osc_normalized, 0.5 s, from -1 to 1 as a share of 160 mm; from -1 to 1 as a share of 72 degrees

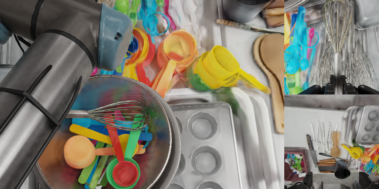R 374 -360 423, 49 0 -87, -2 100 -1, 88. L 703 104 149, 13 -3 -99, 25 97 1, 14. Camera 278 -19 864, 32 -1 -95, -6 -100 -1

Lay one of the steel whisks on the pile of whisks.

[0.000, 0.000, 0.000, 0.000, 0.000, 0.000, -1.00, 0.003, 0.001, 0.003, 0.000, 0.005, 0.001, 0.36]
